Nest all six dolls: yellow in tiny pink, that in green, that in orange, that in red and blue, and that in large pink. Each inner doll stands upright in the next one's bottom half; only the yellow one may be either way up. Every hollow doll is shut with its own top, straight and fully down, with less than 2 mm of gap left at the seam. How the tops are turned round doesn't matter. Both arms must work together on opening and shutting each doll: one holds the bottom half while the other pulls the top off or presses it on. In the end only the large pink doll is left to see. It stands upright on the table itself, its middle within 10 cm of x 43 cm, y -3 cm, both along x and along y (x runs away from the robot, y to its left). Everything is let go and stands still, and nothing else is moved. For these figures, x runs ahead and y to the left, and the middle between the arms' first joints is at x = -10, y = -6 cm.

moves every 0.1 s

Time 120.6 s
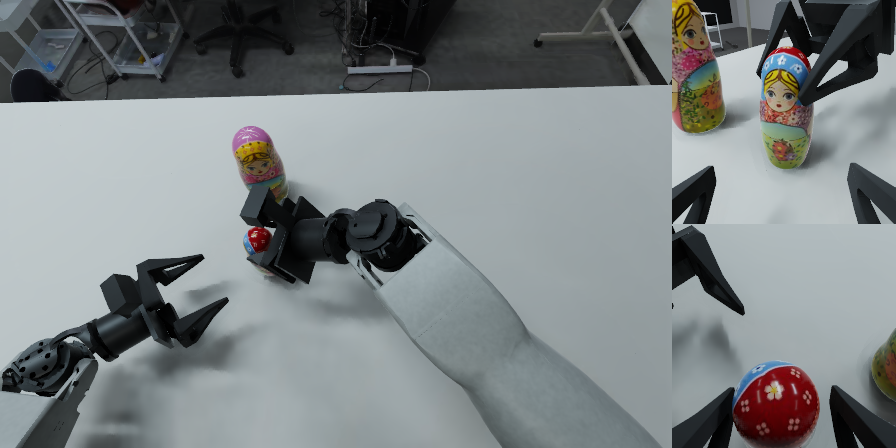C564 R464619300418553522526500596058e572596200 L449624288581515556557501418085e398584155

R503459503501500504532 L501466523495502509508
R508446507503500509532 L502459540493503511500
R527475520504500512519 L502459551495503510500
R522501514502500507500 L501466541499502506500
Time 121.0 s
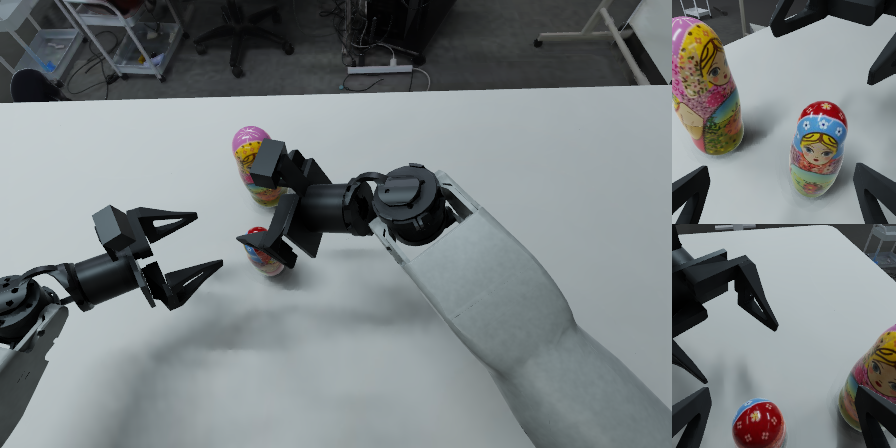C564 R469602306412540524526499597089e574595201 L449611301580530552554501416089e391584165

R532529518500501505500 L501475537498501506500
R518520508500500504500 L503487525496502506500
R525525515500500506500 L504482531497502506500
R518516512501500504500 L501481528499501505500
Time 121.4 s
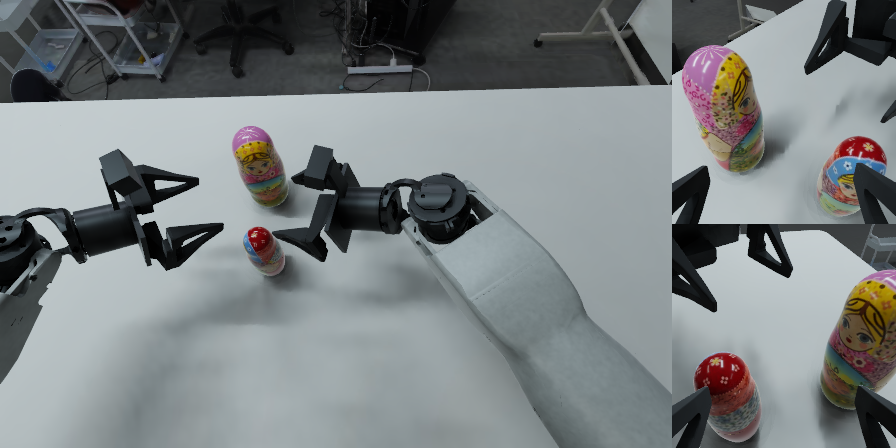C564 R478611310409533524526500597089e577595200 L450605312579539548552500415089e388584178

R530526520501501506500 L500479532498501506500
R519516513501500504500 L500484525497501505500
R523523516500501505500 L501483528497501505500
R530524522502500508500 L501479531497501505500
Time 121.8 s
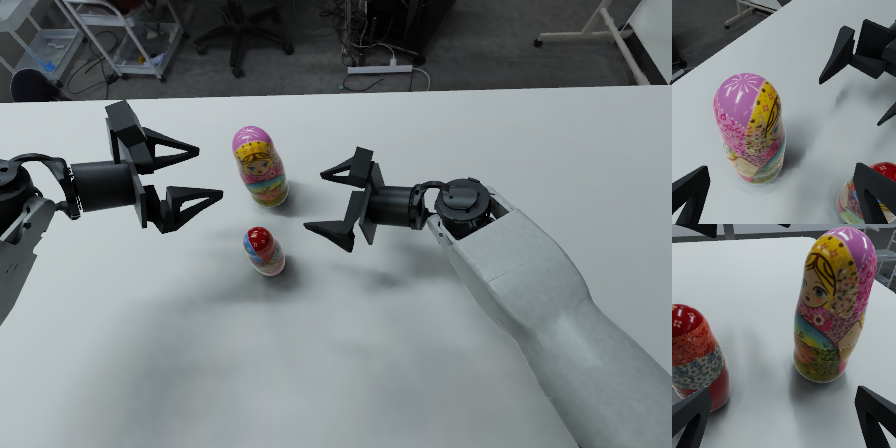C564 R486617316407527525526499597089e578594201 L451601319577546544551498414089e386583189

R530527522501500508500 L500481529498501505500
R528525521501502505500 L500482524500501504500
R516514513501500505500 L500489515
R510509510501500504500 L500495508499500502500
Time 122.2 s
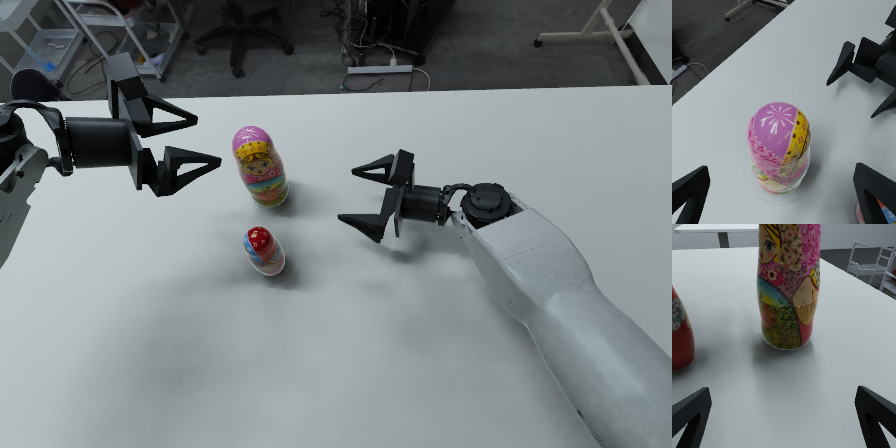C564 R499626324405517527527499596089e577593206 L451595329575551542549499413089e385582201

R503506506 L500498504
R501504503
R500502501 L500498502
L501499501
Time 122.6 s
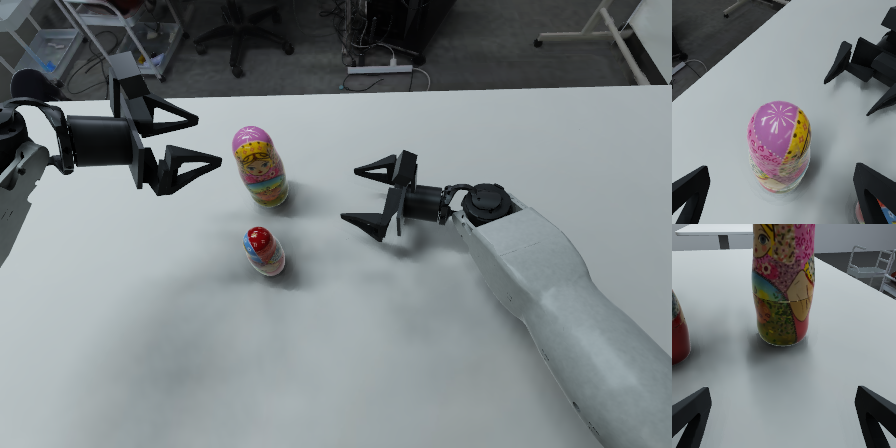C564 R500628325405516527527499596089e577593208 L451595329575552542549499413089e385582201

R498500500 L501499501
R498500499
R498500499
R498500500
hold
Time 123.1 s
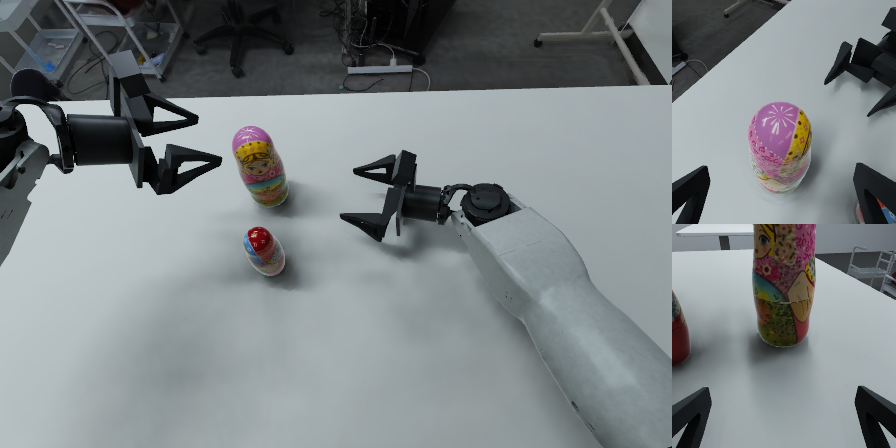C564 R500628325405515527527499596089e576593208 L451595329575552542549499413089e385581202

hold
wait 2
L507504505
L514508509
L526514517
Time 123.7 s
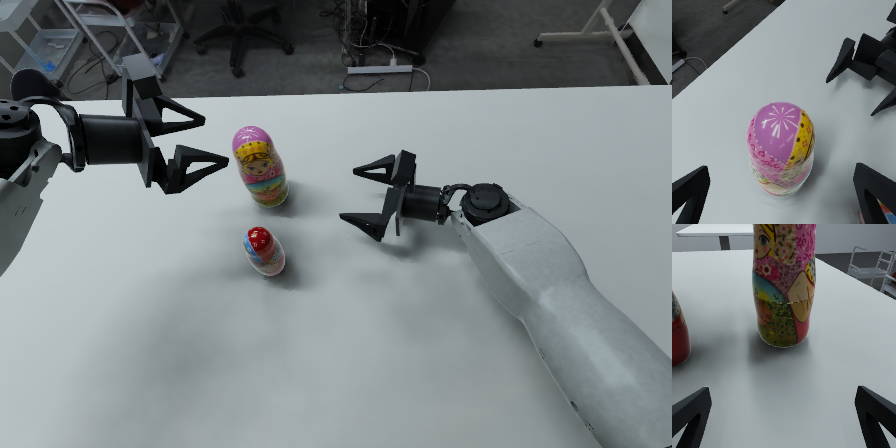C564 R500628325405515526527500596089e576593208 L454598331574553541549499413089e387582204

L535518522
L529523517
L516523511
L505521506
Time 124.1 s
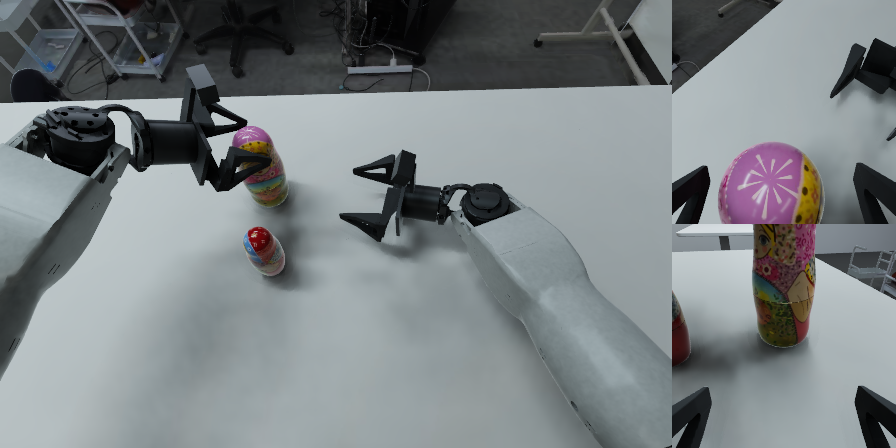C564 R500628325405515526527500596089e576593208 L465607336575552541549498413089e395586209

L500519504
L501511501500500500460
L501506500501500499460
L501502500501500499460
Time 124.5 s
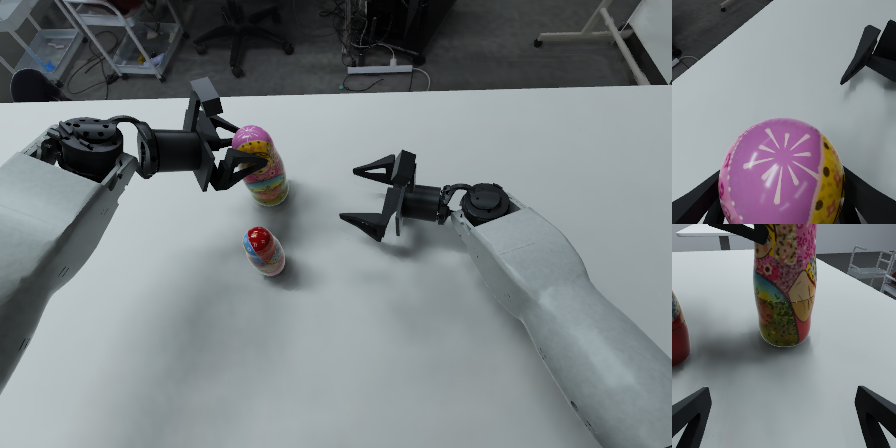C564 R500628325405515526527500596089e576593208 L464611337574553541549499413062e396586209

L501501500500500500460
L501500500500500500460
L500500500500500500460
L502491499500502500490
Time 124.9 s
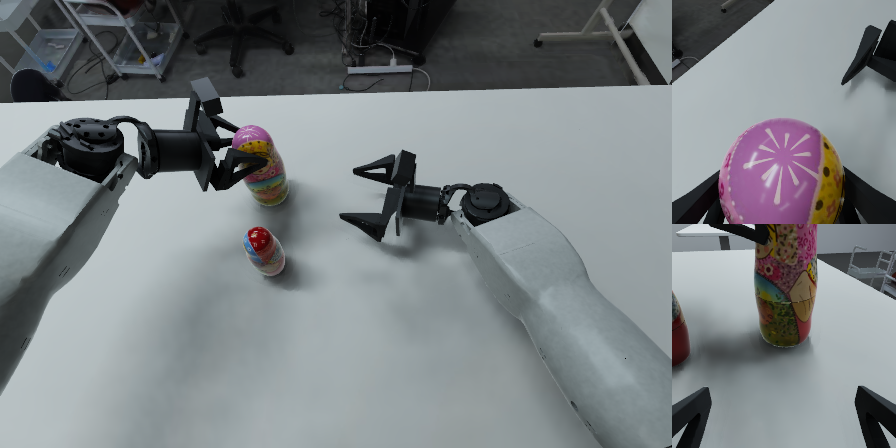C564 R500628325405515526527500596089e576593208 L464611337574553541549499413062e396586210

L504482498500503500490
R495501501 L522482492501507499490
R490502502 L539485487501510499490
R486502504 L539497487501510499490
